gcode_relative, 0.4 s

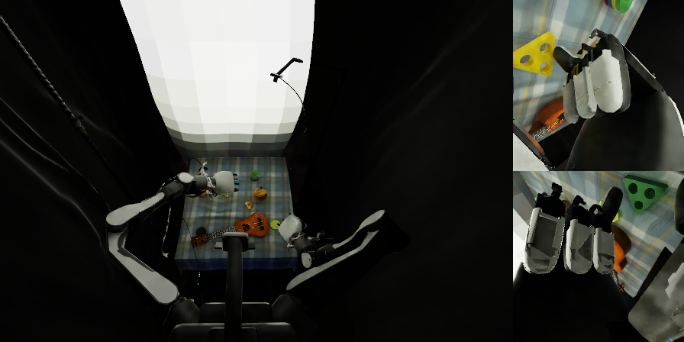R 277 -237 48, 0 -1 -100, -90 -43 0, 56, tips 40 115 72, 44 37 85, 26 79 3, 39 82 -12, 57 74 -22. L 492 76 54, -1 1 -100, 23 -97 -1, 44, tips 22 -107 82, 23 -41 88, 19 -76 14, 35 -76 4, 52 -75 -7. Camera -110 -32 1122, 55 -4 -83, -4 -100 2

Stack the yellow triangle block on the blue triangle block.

T1 G91 G1 X0.0 Y0.0 Z0.0 A0.0 B0.0 C0.0 S60.0
T2 G91 G1 X39.0 Y-17.2 Z5.3 A0.0 B0.2 C7.4 S24.5
